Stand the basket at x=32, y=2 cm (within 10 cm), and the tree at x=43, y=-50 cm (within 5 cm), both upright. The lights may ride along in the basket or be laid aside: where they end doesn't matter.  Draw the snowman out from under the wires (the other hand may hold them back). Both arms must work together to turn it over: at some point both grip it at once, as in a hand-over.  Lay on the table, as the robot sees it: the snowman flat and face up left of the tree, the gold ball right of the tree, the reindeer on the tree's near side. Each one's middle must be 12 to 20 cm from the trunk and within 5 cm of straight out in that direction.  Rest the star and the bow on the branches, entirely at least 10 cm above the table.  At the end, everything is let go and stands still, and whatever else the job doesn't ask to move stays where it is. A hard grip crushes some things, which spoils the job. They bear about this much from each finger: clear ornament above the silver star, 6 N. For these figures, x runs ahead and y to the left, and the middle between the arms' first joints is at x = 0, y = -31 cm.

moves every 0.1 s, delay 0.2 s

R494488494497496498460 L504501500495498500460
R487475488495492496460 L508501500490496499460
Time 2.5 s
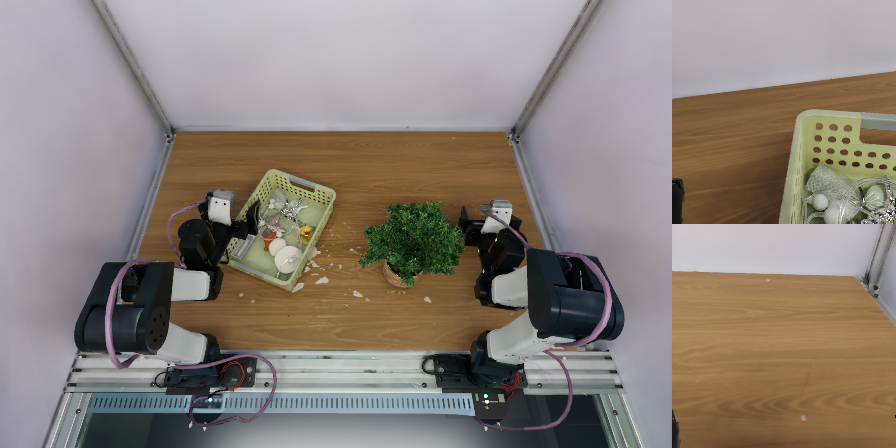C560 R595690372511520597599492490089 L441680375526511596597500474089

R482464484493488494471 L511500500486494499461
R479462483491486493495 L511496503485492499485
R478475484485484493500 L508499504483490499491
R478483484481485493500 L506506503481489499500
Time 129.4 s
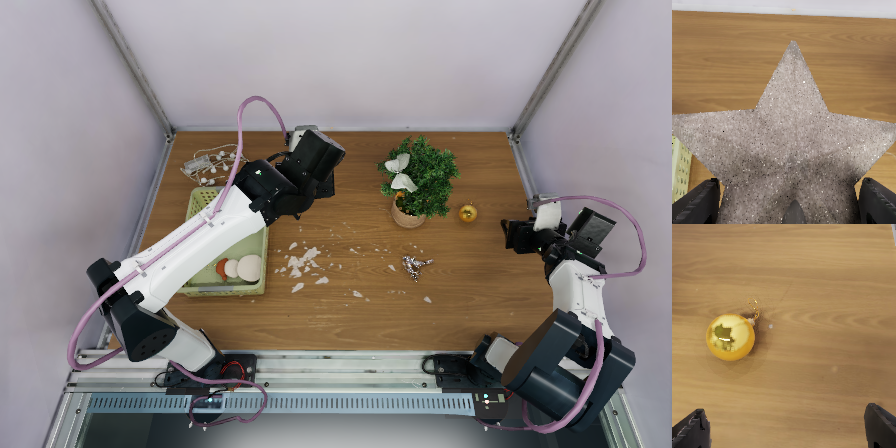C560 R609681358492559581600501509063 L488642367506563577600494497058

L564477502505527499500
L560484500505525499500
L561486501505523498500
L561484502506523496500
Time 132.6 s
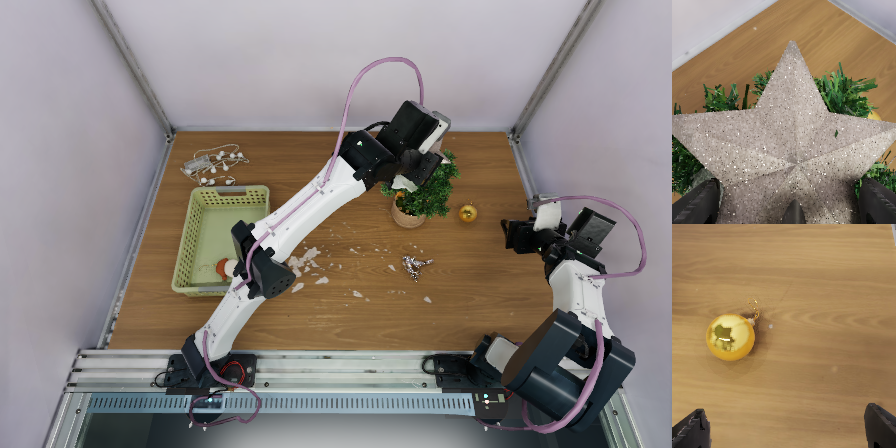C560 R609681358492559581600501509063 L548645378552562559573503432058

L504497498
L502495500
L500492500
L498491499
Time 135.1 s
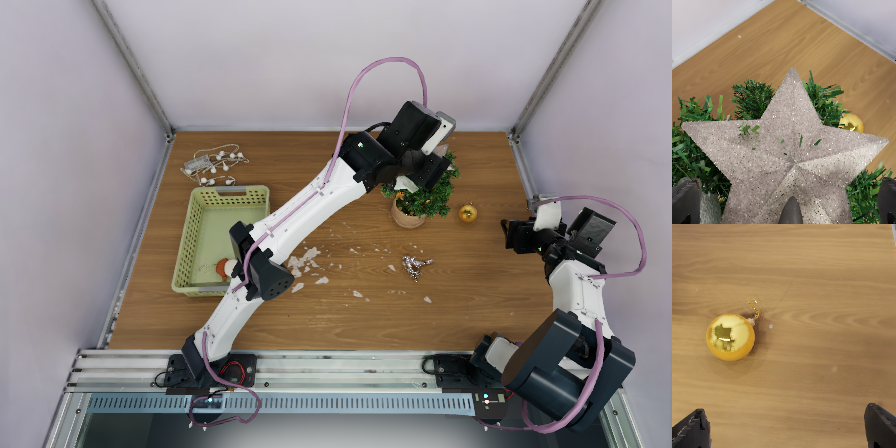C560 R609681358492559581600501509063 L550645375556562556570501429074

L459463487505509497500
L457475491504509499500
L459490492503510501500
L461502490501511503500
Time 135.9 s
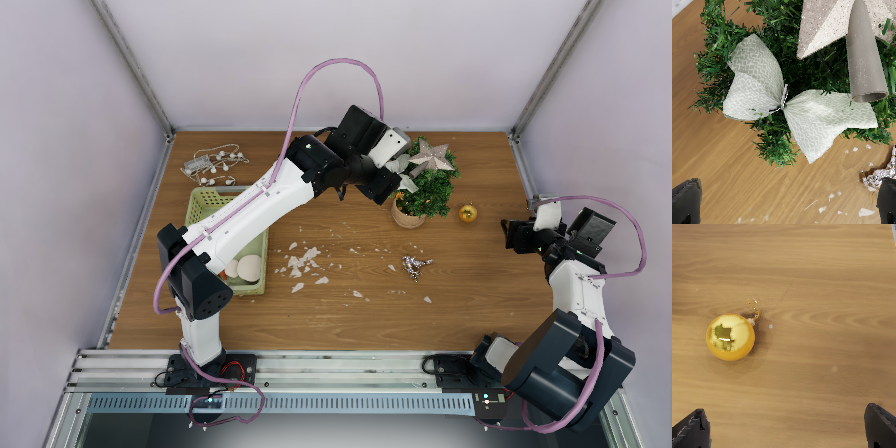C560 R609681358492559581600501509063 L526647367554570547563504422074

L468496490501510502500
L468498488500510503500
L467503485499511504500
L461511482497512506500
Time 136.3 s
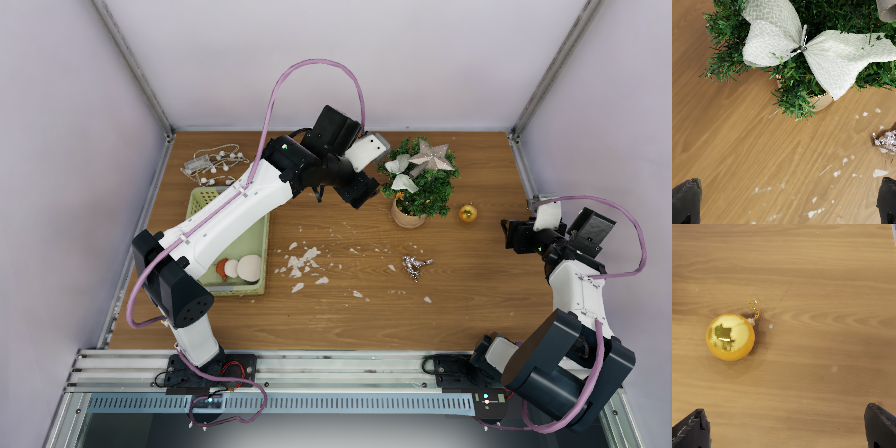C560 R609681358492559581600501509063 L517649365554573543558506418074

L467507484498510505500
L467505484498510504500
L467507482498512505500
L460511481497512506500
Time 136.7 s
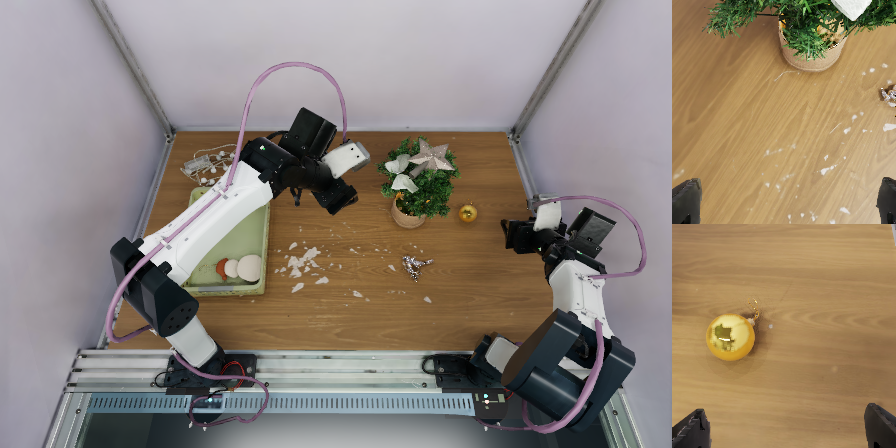C560 R609681358492559581600501509063 L505653363551577537551507414074

L467508484498510505500
L467508483497511505500
L467509481497512505500
L460513480496513506500
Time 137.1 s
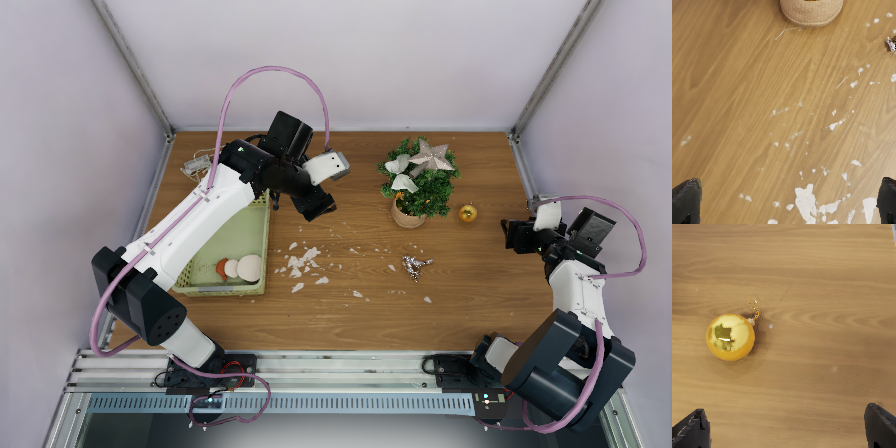C560 R609681358492559581600501509063 L494656360548582532545508411074

L467510482496510504500
L468509481496511504500
L468510479496512504500
L462514478495513506500
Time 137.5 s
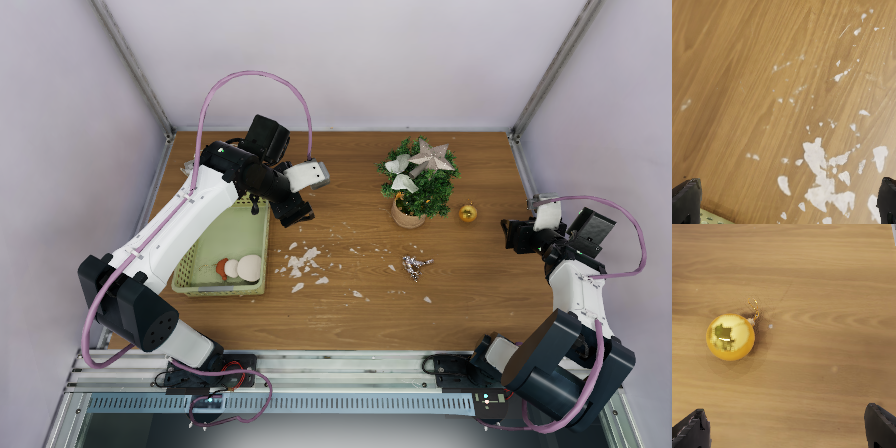C560 R609681358492559581600501509063 L483660358544586527538509408074

L469511480496511504500
L470510480496512504500
L468512478496512504500
L462514477495512505500
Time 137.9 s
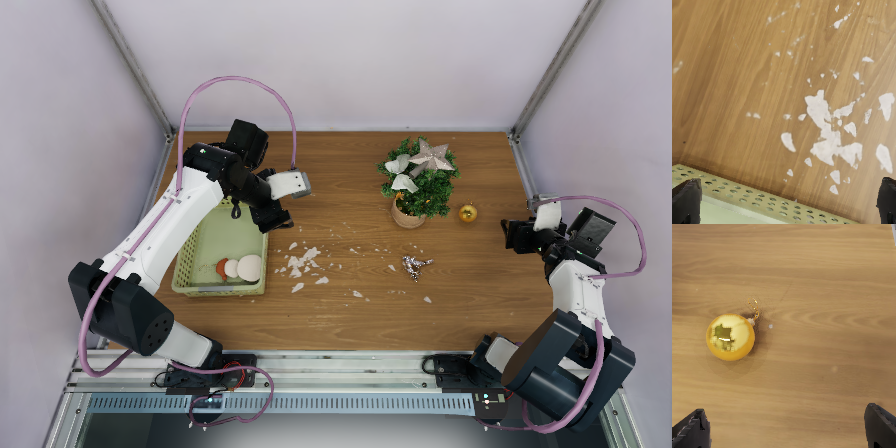C560 R609681358492559581600501509063 L472665355540589521531508405074

L469510479495510504500
L470510479495511504500
L469511479495512505500
L461515477495512506500
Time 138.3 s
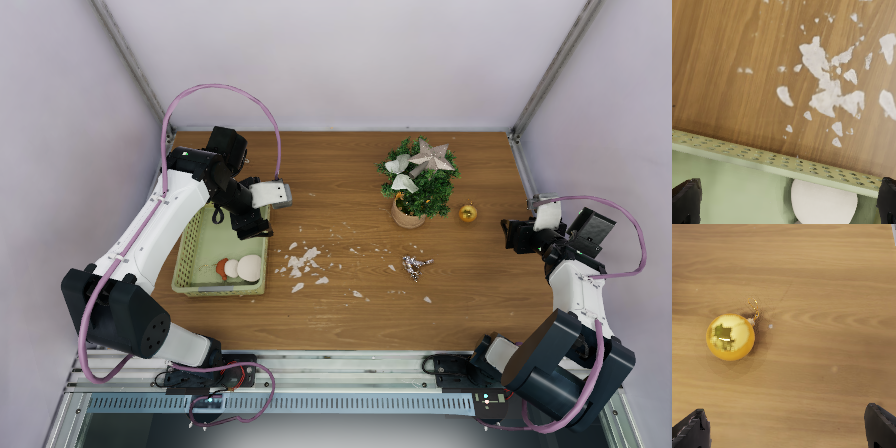C560 R609681358492559581600501509063 L462669352536592516525507404074

L469512479495510505500
L468512479495511506500
L466512479495511506500
L459516477495511507500
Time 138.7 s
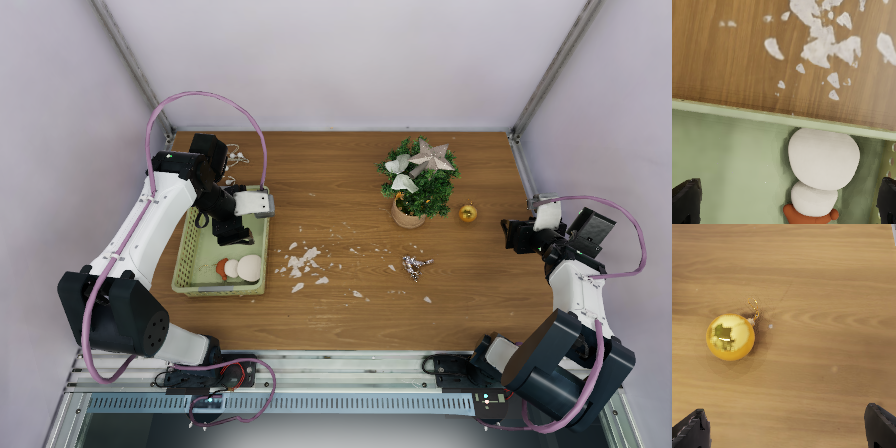C560 R609681358492559581600501509063 L451673349531595511517505402074

L467513478495510506500
L469515478495511506500
L470516479495512507500
L466519479494511507500
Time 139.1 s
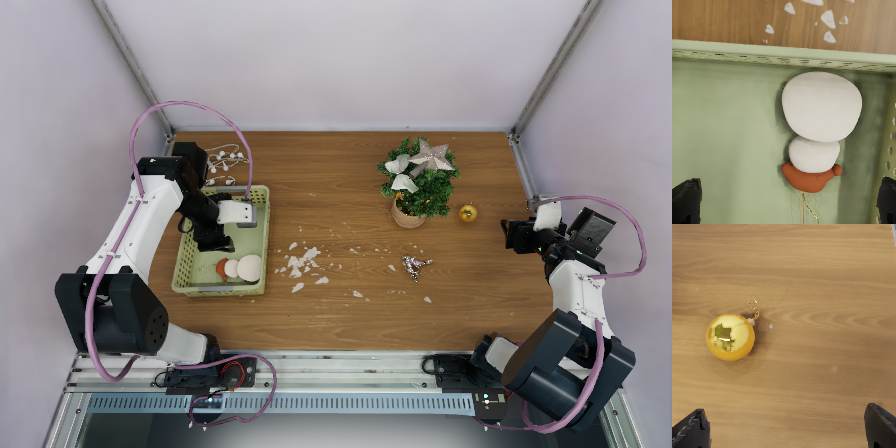C560 R609681358492559581600501509063 L440677346525597507510504401074

L473514482495509506500
L485516486496507503500
L495519489497505501500
L498522491497504500500
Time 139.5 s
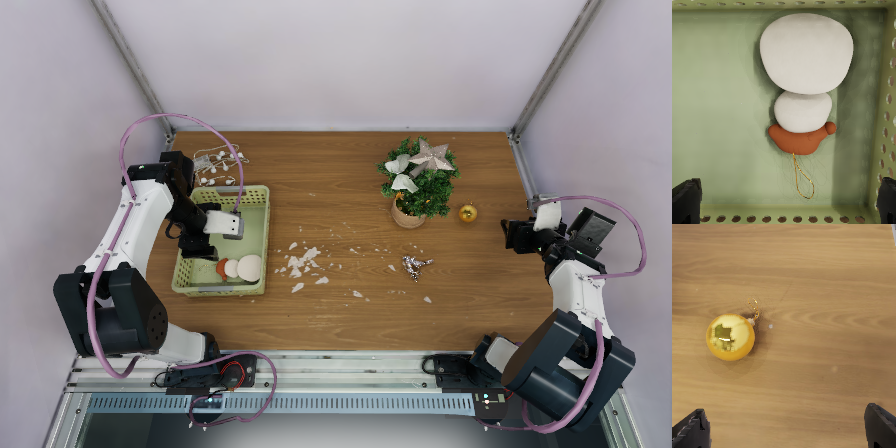C560 R609681358492559581600501509063 L431682343519598502503502400074

L498519494
L498515497
L499513497
L499512496
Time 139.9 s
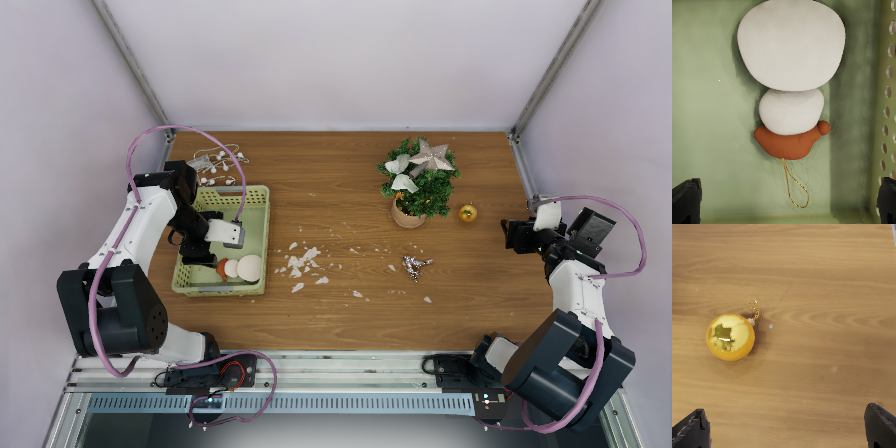C560 R609681358492559581600501509063 L431688341517598500499500400074

L499511495
L499512495
L499511494497500498500
L499509494497500498500
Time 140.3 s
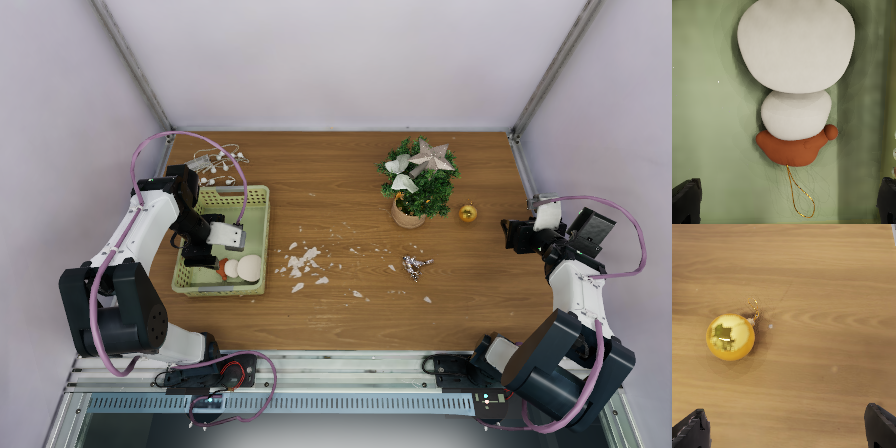C560 R609681358492559581600501509063 L431691341517599501498501400074

L499506494497500498500
L500505494497500498500
L501504493497500498500
L501504493496500498500
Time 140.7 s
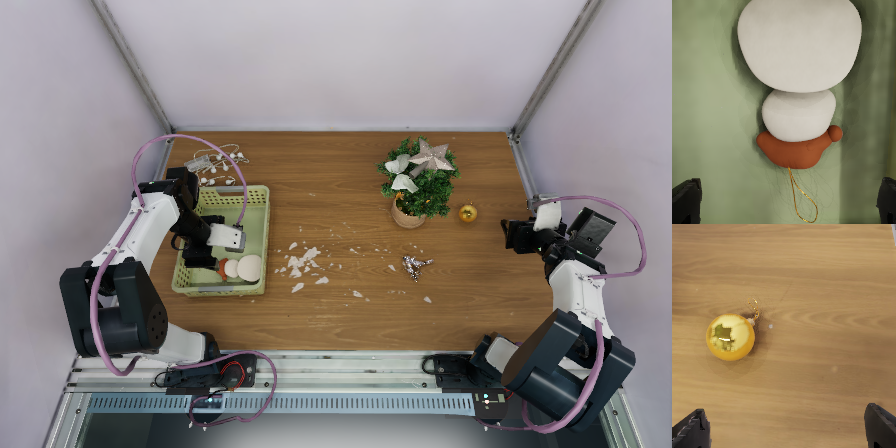C560 R609681358492559581600501509063 L430693342517599502499502400074

L501504492496500498500
L501503493496500498500
L502502493497501498500
L503501494497501498500
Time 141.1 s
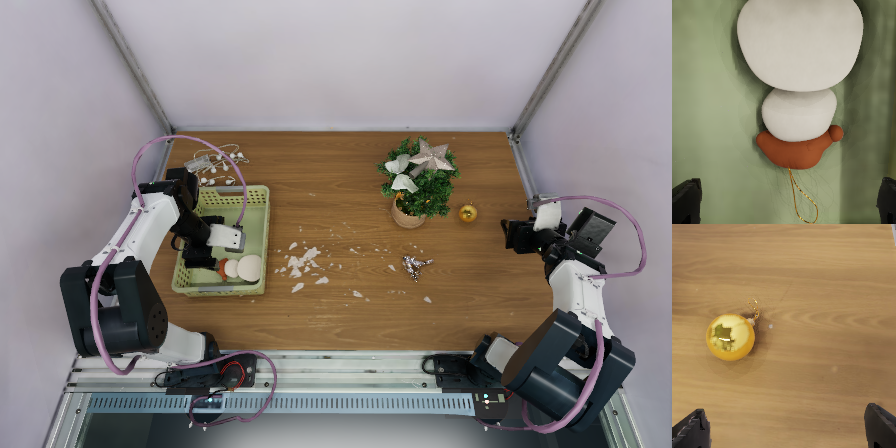C560 R609681358492559581600501509063 L430693341517599502499502400074

L503500495
L503500497
L502499499
hold
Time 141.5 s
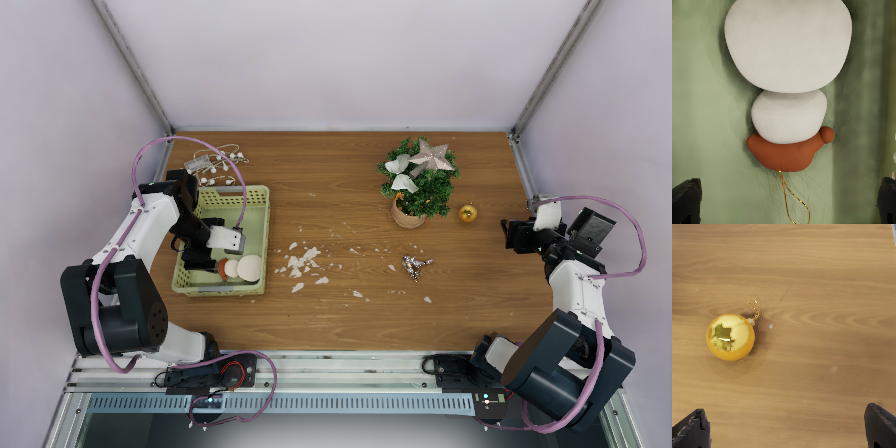C560 R609681358492559581600501509063 L430694340518598499498500400074

hold
hold
L500499502
L500499502
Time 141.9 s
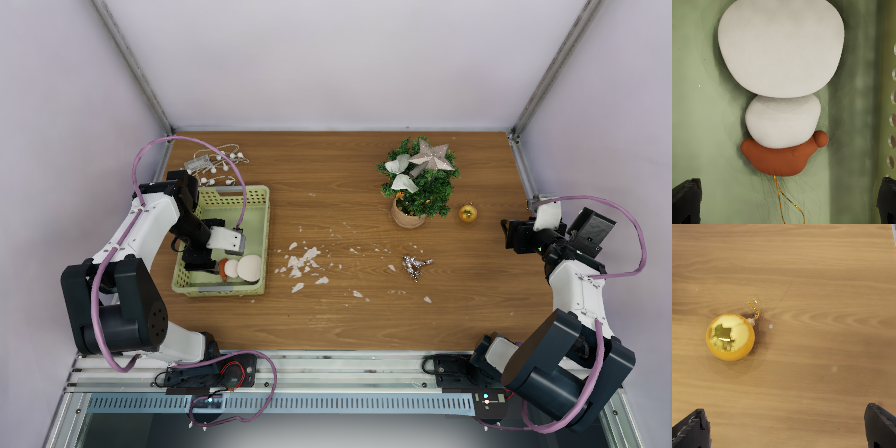C560 R609681358492559581600501509063 L430694340519598498498498400074

L499499502
hold
L500499502
hold
hold
L499499502
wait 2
L503513502501499498490
L507524502501499496490
L509533502501499494494
L510535500500499494500
L507523503502499495500
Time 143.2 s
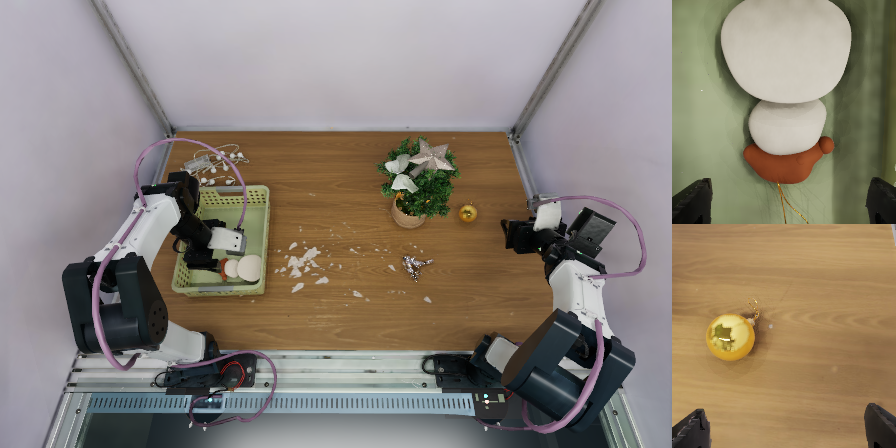C560 R609681358492559581600501509063 L431697340521598498498499400065

L506518504503499497500
L505516504503499498500
L505518500
L506517499
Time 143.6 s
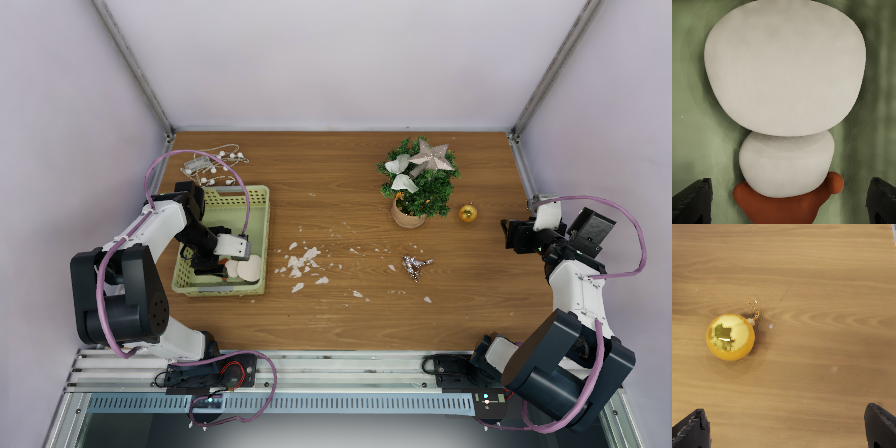C560 R609681358492559581600501509063 L433704340524597498498499400065

L506516499
L506514499
L506514499
L507514498
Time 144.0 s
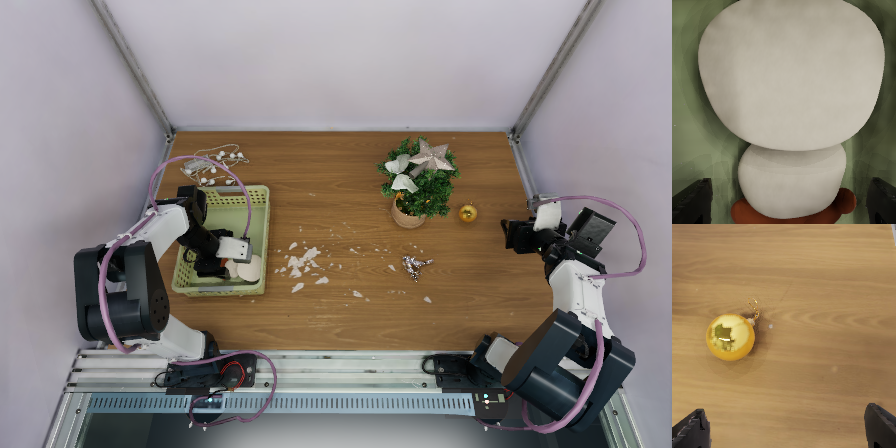C560 R609681358492559581600501509063 L433707340525597499499500400065

L506512498
L506509497
L505506497
L505505497
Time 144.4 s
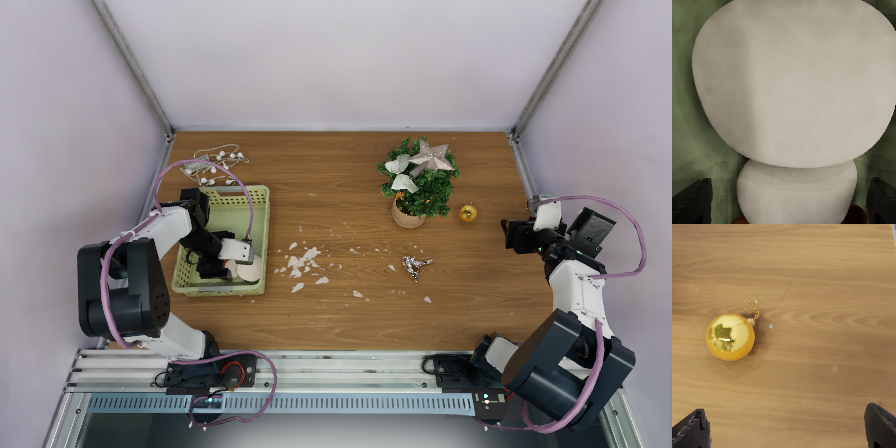C560 R609681358492559581600501509063 L434710341525597500499500400065

L505505496
L505505495
L504504496
L502502498
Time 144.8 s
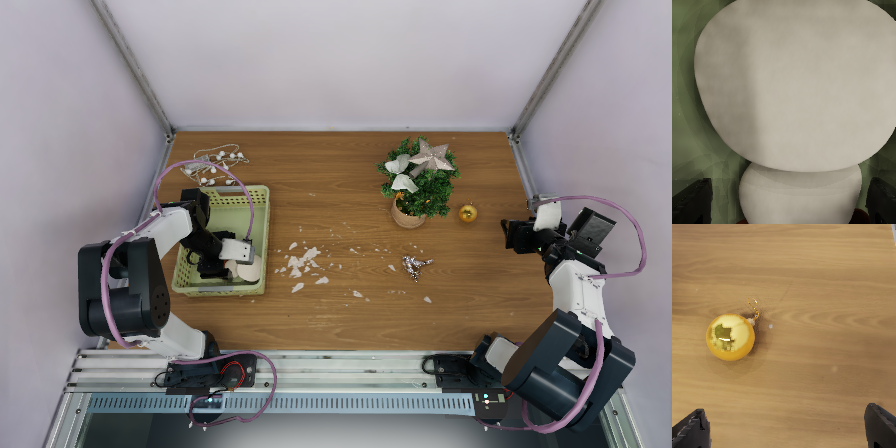C560 R609681358492559581600501509063 L434711341525597500499500400065

hold
hold
L500500500500500500469
L500500499500500500469
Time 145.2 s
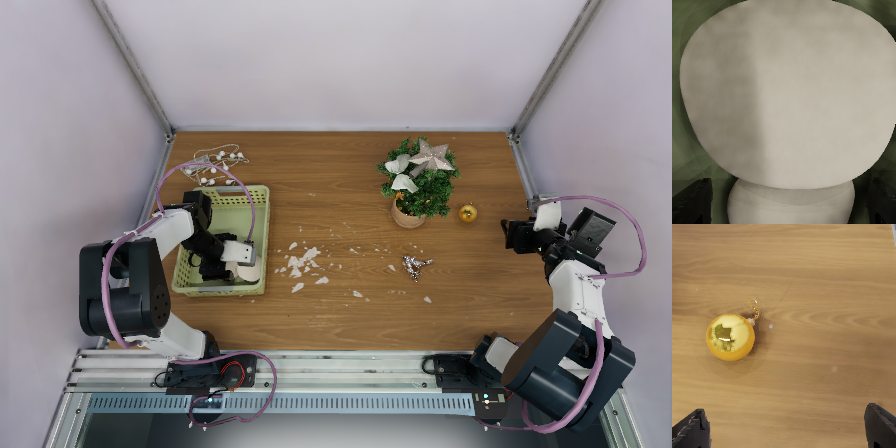C560 R609681358492559581600501509063 L435711340525597499500500400065

L500500499499500500480
L500500499499500500491
L500500500500500500491
L500500499500500500491
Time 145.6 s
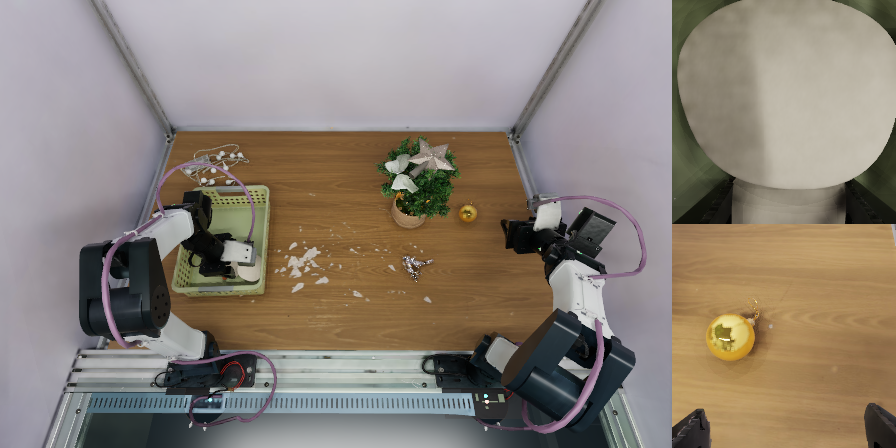C560 R609681358492559581600501509063 L435711340525597500500500400043

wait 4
R491494496501496502525 L498485501501500496490
R481488492503492503525 L496470502502499492490
R472482489504489505517 L495455504503499488490
R475483490504490504500 L494457507505499490490
R473484489504488505500 L495454506505500489490
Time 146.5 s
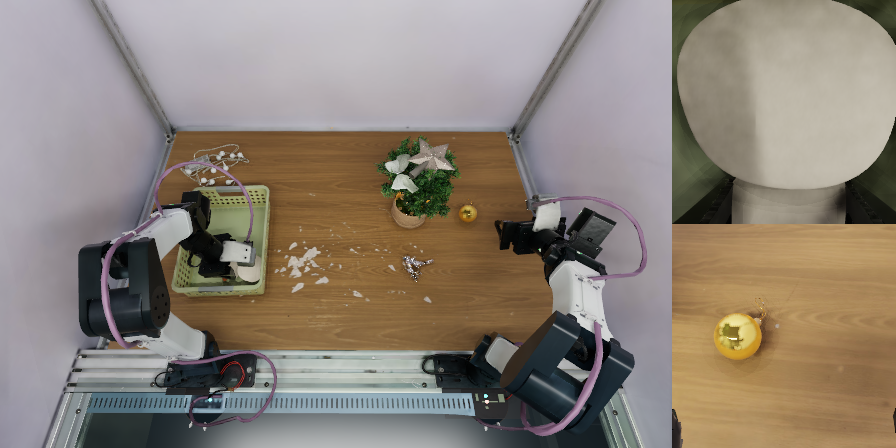C560 R607680357489558581599502512088 L435709339529596499501498400043

R470485488503487506500 L497454500503501488490
R466483486504485507500 L496448501503500486490
R473484489504488505500 L497455502504500488490
R466478487505485506500 L502453504505500486490
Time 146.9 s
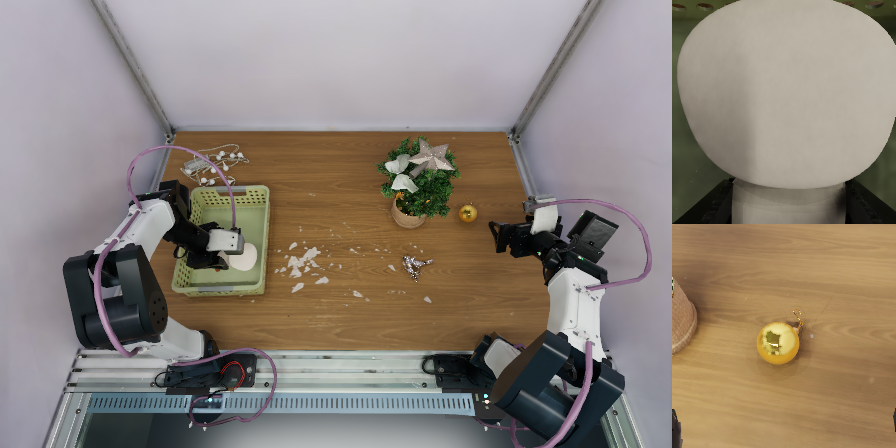C560 R601675354480554582598505521088 L433698342538592503504502400043

R459474484506482508500 L507450507506500482490
R454469481507480509500 L515457519509496483490
R452466481508479508500 L524469529512493485490
R457471483507481508500 L527485527510493488490
